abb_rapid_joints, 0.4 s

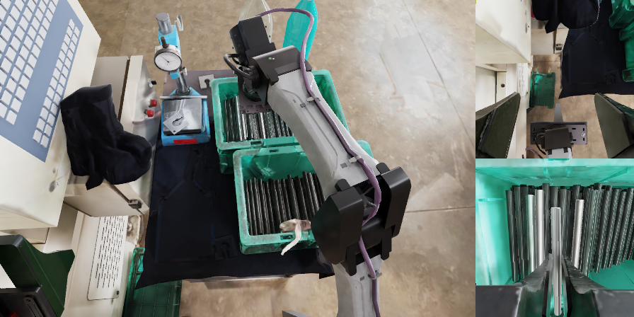R joints 20 129 126 -56 8 15, 505 -65 156, 53 4 -85, 5 -100 -2, 10. L joints 8 48 93 -81 7 5, 155 234 369, 81 -1 -59, -1 -100 0, 87. Camera 107 -10 706, 43 -2 -90, -5 -100 0
T_ROB_R: MoveAbsJ [19.7,129.0,126.4,-56.1,7.7,14.8], vmax, fine, tool0;
T_ROB_R: g_MoveTo 10.2;
T_ROB_L: MoveAbsJ [7.9,48.3,92.7,-80.6,6.6,5.1], vmax, fine, tool0;
T_ROB_L: g_MoveTo 86.8;

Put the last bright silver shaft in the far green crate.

T_ROB_R: MoveAbsJ [19.9,131.3,126.7,-53.6,9.1,14.7], vmax, fine, tool0;
T_ROB_R: g_MoveTo 0.0;
T_ROB_L: g_MoveTo 87.0;
